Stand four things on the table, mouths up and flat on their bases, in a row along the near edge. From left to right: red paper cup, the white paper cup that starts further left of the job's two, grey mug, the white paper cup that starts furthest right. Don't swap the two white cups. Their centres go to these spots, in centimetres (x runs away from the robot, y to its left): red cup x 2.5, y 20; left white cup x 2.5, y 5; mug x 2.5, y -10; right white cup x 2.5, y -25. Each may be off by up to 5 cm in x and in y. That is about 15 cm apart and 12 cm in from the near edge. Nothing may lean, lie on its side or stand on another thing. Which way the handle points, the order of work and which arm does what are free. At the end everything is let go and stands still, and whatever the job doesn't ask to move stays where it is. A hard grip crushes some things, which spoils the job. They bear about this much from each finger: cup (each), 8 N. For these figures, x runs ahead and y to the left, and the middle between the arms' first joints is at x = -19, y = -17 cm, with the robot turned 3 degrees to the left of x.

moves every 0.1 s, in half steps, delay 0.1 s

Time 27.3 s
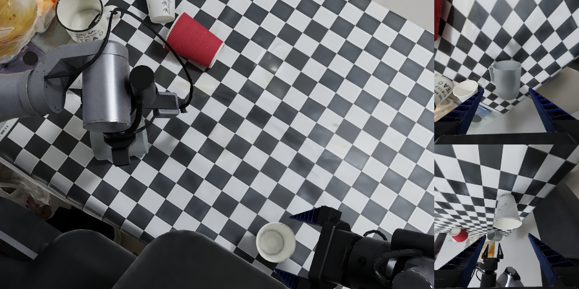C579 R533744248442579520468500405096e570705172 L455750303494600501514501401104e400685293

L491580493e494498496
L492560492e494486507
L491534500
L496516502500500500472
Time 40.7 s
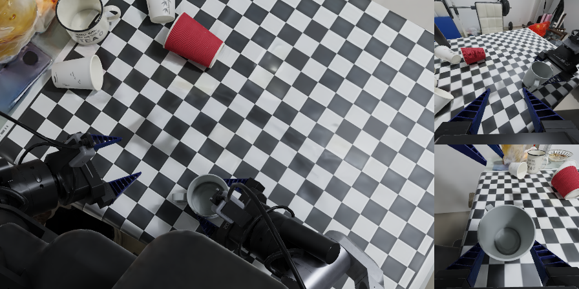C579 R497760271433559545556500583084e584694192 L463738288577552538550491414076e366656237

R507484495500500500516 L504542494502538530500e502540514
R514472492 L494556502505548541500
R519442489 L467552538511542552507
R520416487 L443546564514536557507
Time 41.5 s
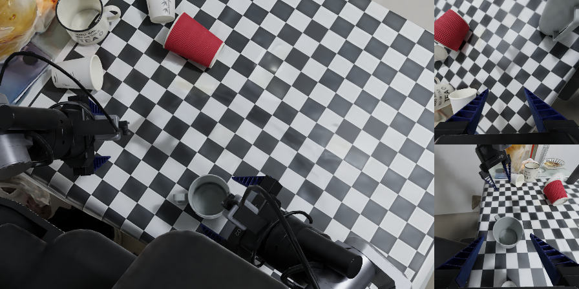C579 R502742268433559545556500583103e591684189 L446754304538590520507519402083e369664259

R501500497 L429474607525492542500e516504547
L432468599525488537500e516506541
L455474572519490524500
L471480548513494516500
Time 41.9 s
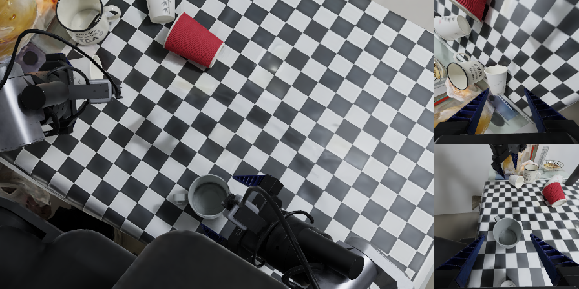C579 R502741268433559545556500583103e591683189 L431749325510592537505537407083e372664269

L487492521505496507500
L499496507
hold
hold
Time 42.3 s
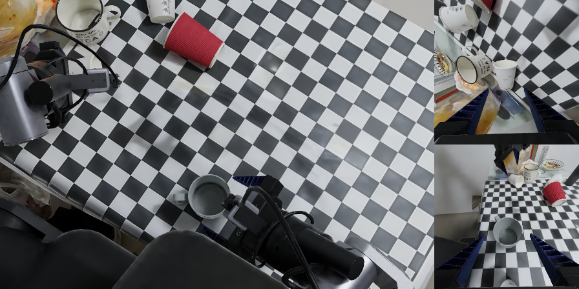C579 R502741268433559545556500583103e591683188 L428747329504591541506540409083e373665271

hold
L502532514
L504564529500498500500
L504582533
L504580535
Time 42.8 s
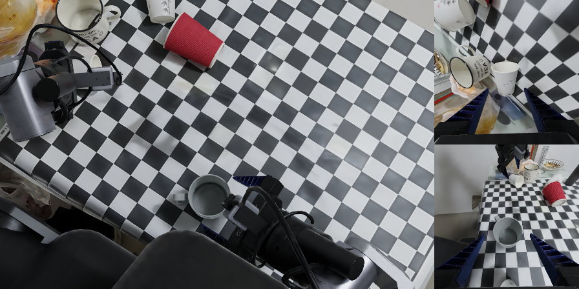C579 R502741268433559545556500583103e591683188 L429755333504591541507541409083e375670273

L502560525
L503538516
L502516510500500500481
L502508504500500500481
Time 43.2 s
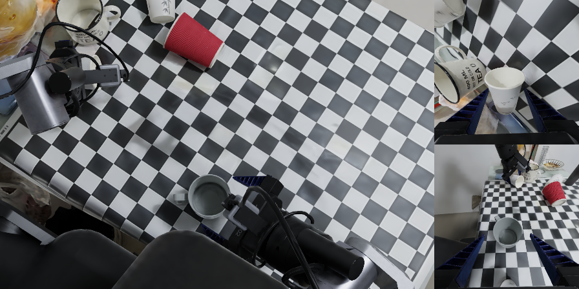C579 R502741268433559545556500583103e591683188 L429766338504591541507540409079e379678274

L501504502500500500488
hold
hold
hold
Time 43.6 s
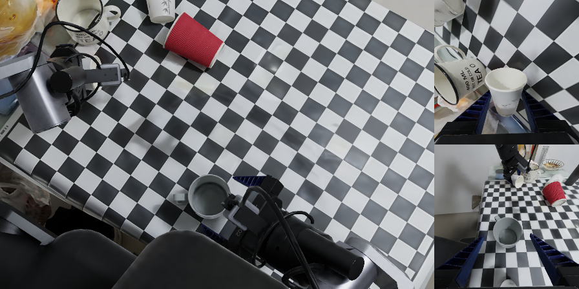C579 R502741268433559545556500583103e591683188 L429766338503591541507540409065e379679274

L505488496
L506474493501500497500
L519454483507498482500
L528448468511496469500
L530458463510498467500
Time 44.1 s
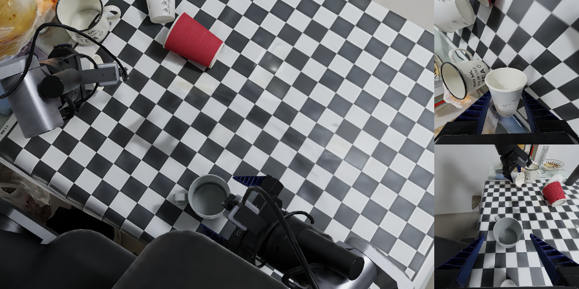C579 R502741268433559545556500583103e591683188 L432760336511589544512542410065e376675271

L526468465509498470500
L515484478504498483500
L503496492
hold
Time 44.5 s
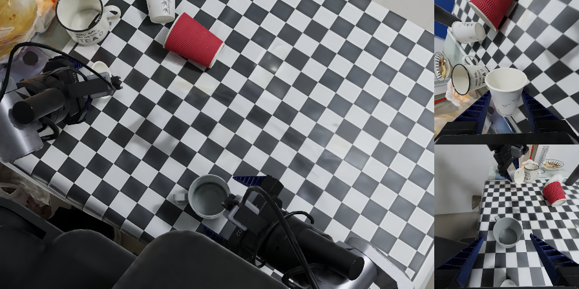C579 R502741268433559545556500583103e591683188 L436755330524585548520543412065e371672260

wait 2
L512490488503500488500
L524484474505498476500
L539482448506496458500
L553478436509496446500
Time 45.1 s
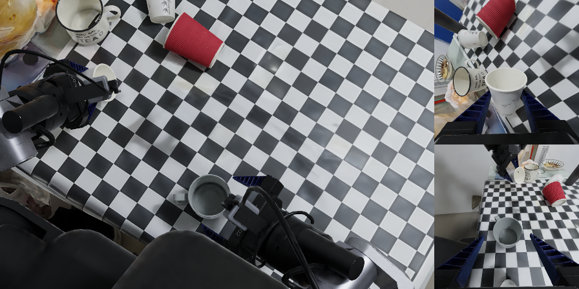C579 R502741268433559545556500583103e591683188 L440753327535579550527543414065e370672254

L551486426506498443500
L553490427503500442500
L551504426499502442500
L551510426499504442500
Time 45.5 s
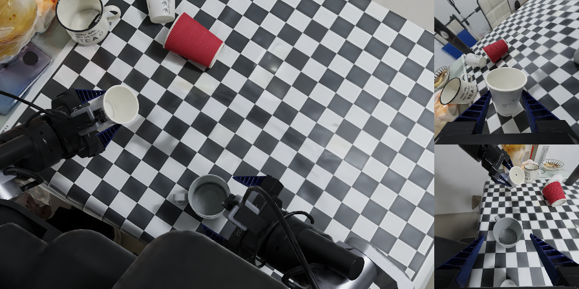C579 R502741268433559545556500583103e591683188 L453748313565554554543532416065e370673237

L547518427498506444500
L550522430496508445500
L544530440495512452500
L539536448495512459500
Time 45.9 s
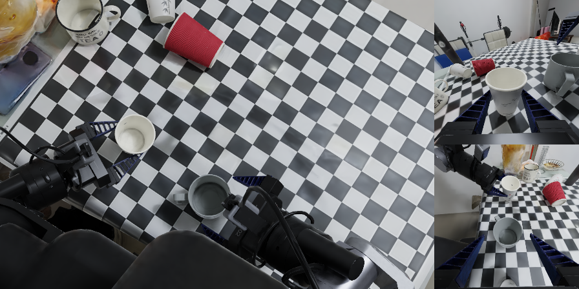C579 R502741268433559545556500583103e591683188 L464750299584523549548511413065e372679239

L528540464496508471500
L521542473497506482500
L512534486499504492500
L504526494
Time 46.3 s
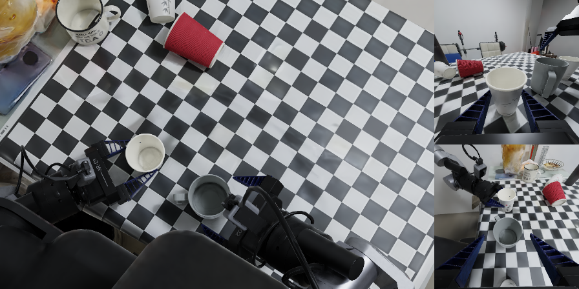C579 R502741268433559545556500583103e591683188 L469757292589507544544500410065e379691243

L502514499
L502504499
hold
hold
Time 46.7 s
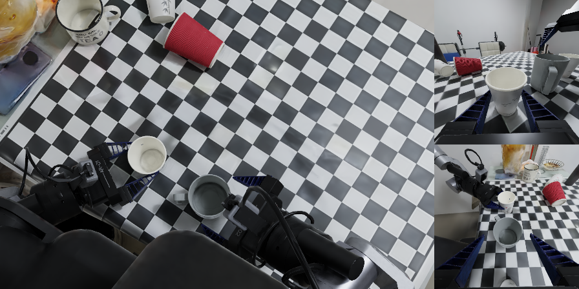C579 R502741268433559545556500583103e591683188 L469760292590507544544500410065e380694244

hold
L499500498500500500518
L498500496500500500518
L485494491500500500512
L471490484
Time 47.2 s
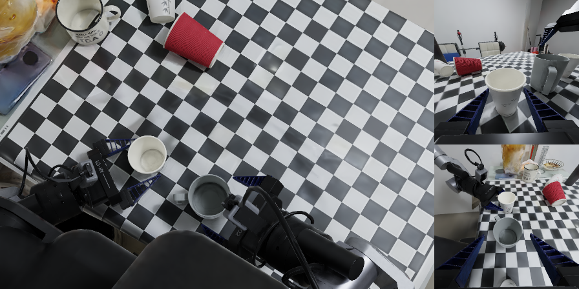C579 R502741268433559545556500583103e591683188 L469759292590507544544500410081e379692244

L453462488490498502500
L443434494481496502500
L468432527452490501500
L497444554429484502500
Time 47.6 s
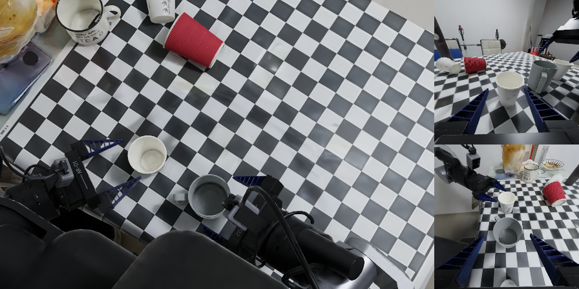C579 R502741268433559545556500583103e591683188 L460752291588514545547489412083e373681245

L528456575424478500521
L543476579423474498521
L549482583425466498513
L550486585429460498500
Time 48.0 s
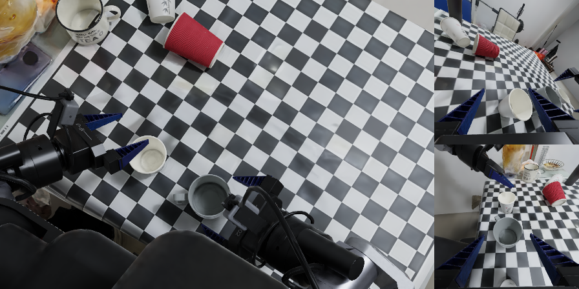C579 R502741268433559545556500583103e591683188 L463747307578542546562446443102e369669253

L551484587431450497500e569674422
L547488599423438498500e600684485
L546486611420426502500e621668559
L547482615419418505500e637636619
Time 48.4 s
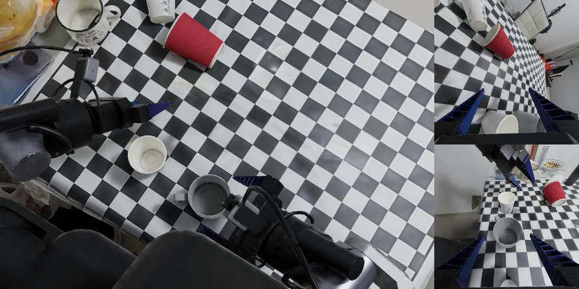C579 R502741268433559545556500583103e591683188 L472747319566561543572431488103e379689249

L552478610423414509500e651596663
L553474603429416513500e660550683
L555474592438428518500e659504680
L553476582450444520500e646464655
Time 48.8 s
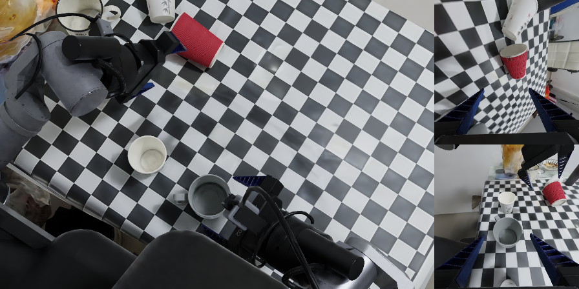C579 R502741268433559545556500583103e591683188 L479746337538586534563449558103e403704273

L537490560468464516500
L525498543481476511500
L511504519492488506500
L505500507e502488510
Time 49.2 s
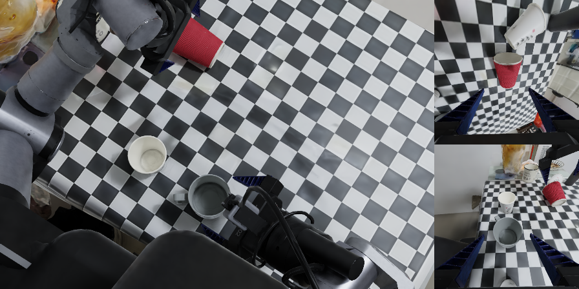C579 R502741268433559545556500583103e591683188 L486743349522595523549469582103e423699293

Le491492504
hold
hold
hold
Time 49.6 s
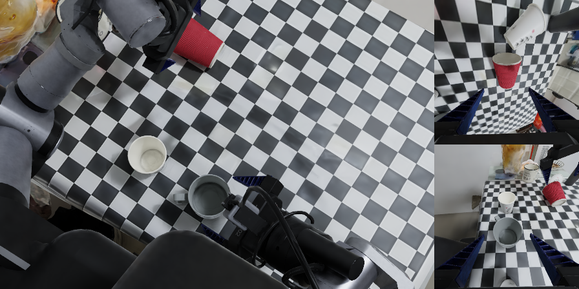C579 R502741268433559545556500583103e591683188 L486744349522595523549469582103e423697294

hold
L505524507499502498500
L510546513499506498500
L511570515
L510580518
L511574515
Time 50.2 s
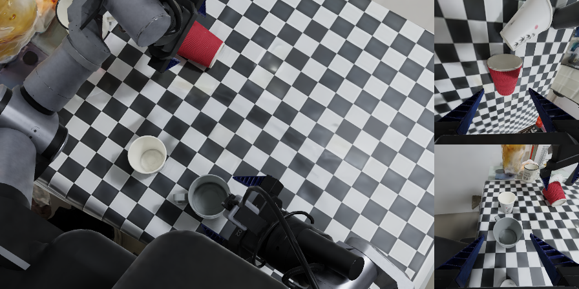C579 R502741268433559545556500583103e591683188 L489753352523595522550469580103e425699293

L510564513
L508544508
L503528503
L502512504500502500470
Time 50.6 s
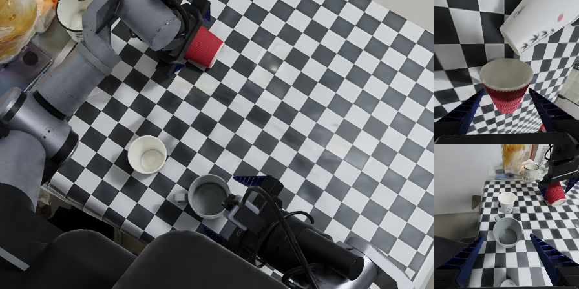C579 R502741268433559545556500583103e591683188 L491764355523595522550469581103e429700292

L501508502500502500470
L503504501500500500481
hold
hold
